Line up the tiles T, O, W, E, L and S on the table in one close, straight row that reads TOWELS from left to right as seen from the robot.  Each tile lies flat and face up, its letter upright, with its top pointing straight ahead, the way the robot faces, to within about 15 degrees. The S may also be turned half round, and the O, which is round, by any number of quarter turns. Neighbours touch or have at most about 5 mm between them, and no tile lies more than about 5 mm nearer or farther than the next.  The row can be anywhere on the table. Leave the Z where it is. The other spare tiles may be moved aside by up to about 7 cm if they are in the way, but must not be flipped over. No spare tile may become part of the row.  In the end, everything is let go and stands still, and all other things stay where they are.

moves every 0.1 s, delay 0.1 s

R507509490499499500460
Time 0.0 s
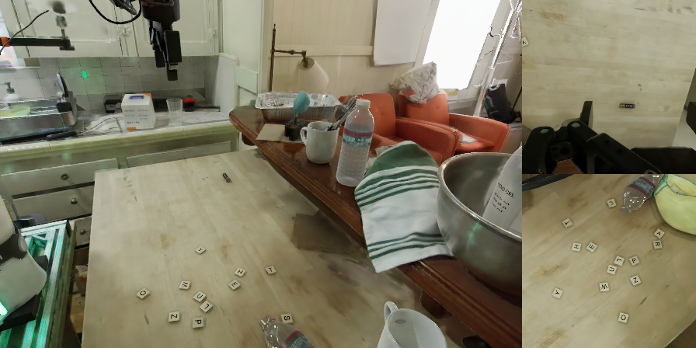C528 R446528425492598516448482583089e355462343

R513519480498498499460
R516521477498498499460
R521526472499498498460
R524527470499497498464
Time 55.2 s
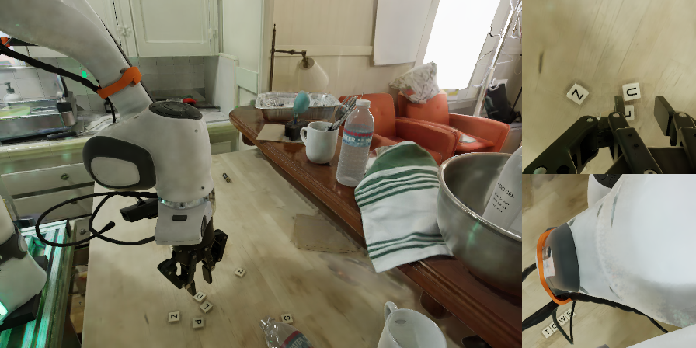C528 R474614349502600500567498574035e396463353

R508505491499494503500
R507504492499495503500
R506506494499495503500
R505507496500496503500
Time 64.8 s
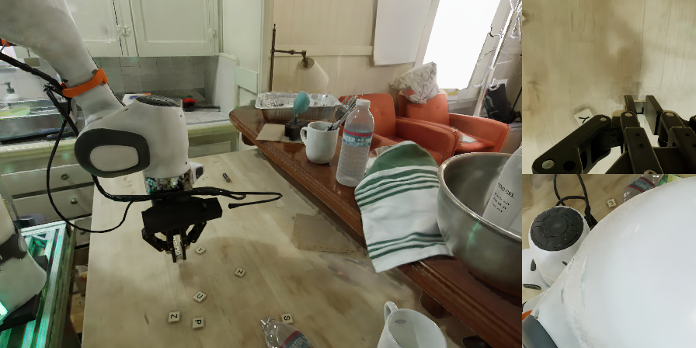C528 R457617373500600500410500457017e390461353

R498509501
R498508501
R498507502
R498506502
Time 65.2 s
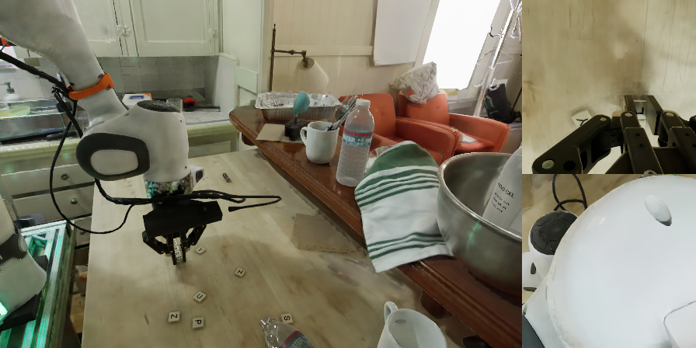C528 R457619373500600500410500457017e392462356

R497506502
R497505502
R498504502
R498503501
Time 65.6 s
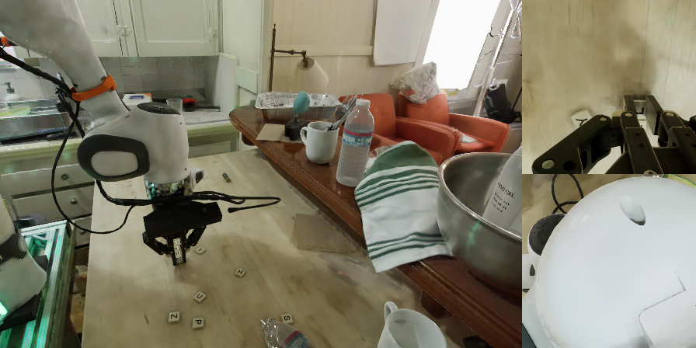C528 R457620374500600500410500457017e393462357

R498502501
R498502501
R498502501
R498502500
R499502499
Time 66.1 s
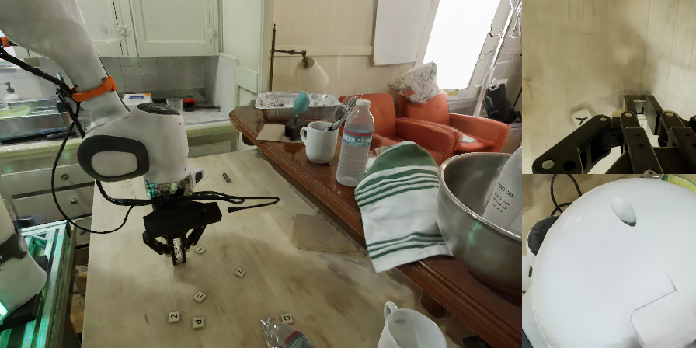C528 R456621374500600500410500456017e393462358

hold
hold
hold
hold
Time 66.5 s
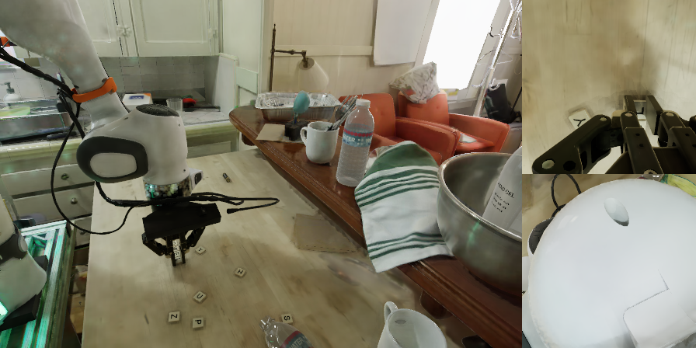C528 R456621374500600500410500456017e394462358

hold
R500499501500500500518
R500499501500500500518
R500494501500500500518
